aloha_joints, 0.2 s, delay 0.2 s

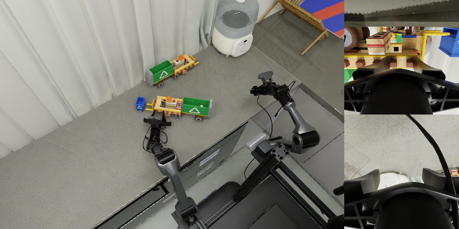R joints -22 61 -55 -5 47 5, 269 -421 198, 62 -25 -74, 37 93 0, 77. L joints -8 130 -71 42 -58 -23, 537 103 70, 70 -71 0, 71 70 0, 45. Camera -135 486 1302, 43 -30 -85, -58 -81 0
[-0.146, 2.265, -1.243, 0.727, -1.016, -0.407, 0.53, -0.381, 1.070, -0.958, -0.089, 0.826, 0.080, 0.91]

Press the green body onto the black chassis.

[-0.162, 2.272, -1.240, 0.722, -1.036, -0.402, 0.00, -0.381, 1.070, -0.958, -0.089, 0.826, 0.080, 0.92]
